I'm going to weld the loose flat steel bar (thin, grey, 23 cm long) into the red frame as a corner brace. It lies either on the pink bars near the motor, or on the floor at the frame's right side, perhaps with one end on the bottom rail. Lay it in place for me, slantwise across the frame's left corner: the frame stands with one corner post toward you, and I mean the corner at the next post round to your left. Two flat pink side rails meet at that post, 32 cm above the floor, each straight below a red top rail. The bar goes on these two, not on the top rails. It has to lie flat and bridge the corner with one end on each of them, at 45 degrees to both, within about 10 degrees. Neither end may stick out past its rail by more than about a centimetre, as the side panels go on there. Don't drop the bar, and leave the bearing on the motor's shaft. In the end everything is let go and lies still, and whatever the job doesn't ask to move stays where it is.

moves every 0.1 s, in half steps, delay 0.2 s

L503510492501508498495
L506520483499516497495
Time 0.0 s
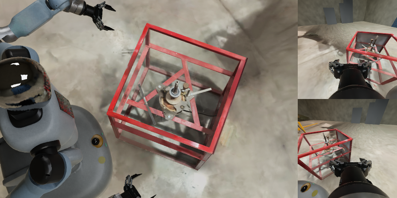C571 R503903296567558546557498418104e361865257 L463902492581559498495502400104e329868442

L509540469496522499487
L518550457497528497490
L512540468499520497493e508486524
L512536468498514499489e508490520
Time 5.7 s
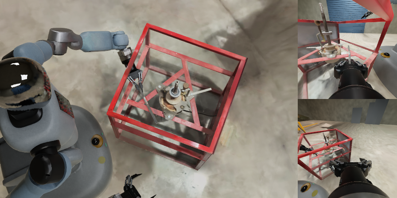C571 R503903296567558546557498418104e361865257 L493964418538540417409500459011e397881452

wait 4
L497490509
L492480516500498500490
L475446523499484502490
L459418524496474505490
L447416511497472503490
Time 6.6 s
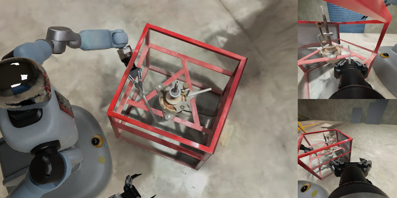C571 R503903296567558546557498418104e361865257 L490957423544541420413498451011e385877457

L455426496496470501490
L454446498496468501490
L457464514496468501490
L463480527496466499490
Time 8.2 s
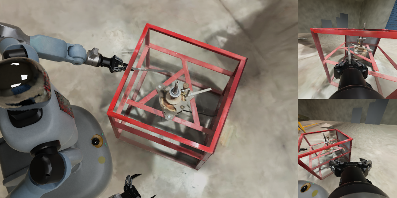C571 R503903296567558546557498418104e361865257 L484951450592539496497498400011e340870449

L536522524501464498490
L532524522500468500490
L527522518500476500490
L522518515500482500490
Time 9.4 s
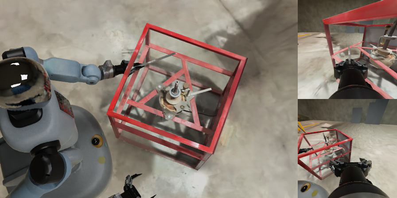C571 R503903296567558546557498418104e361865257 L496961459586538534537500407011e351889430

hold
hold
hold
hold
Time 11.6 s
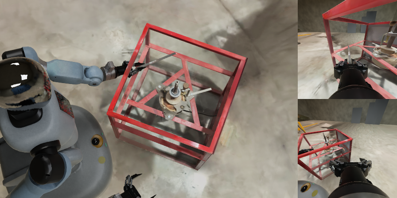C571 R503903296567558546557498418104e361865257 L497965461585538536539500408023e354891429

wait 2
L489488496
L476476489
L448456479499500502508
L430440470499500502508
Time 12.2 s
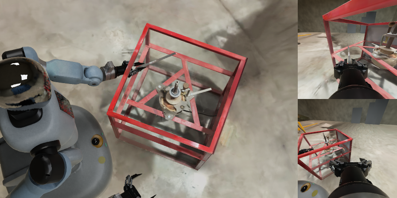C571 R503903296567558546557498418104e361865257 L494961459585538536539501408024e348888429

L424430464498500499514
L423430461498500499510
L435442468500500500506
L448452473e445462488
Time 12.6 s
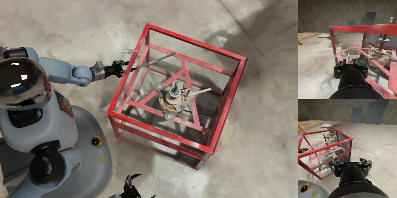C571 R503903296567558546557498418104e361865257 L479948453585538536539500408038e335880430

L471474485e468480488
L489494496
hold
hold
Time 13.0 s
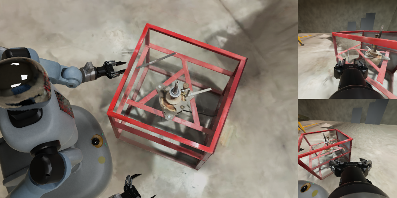C571 R503903296567558546557498418104e361865257 L475944451585538536539500408038e329876429

hold
hold
hold
hold
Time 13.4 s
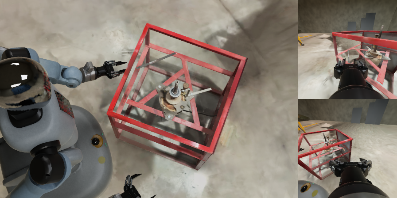C571 R503903296567558546557498418104e361865257 L475944451585538536539501408038e329876429

hold
hold
hold
hold
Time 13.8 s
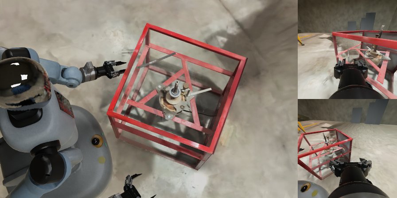C571 R503903296567558546557498418104e361865257 L474944451585538536539501408038e329876429

hold
hold
hold
hold
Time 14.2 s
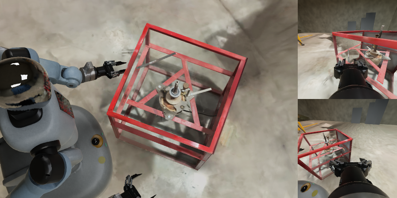C571 R503903296567558546557498418104e361865257 L474944451585538536539501408038e329876429

done
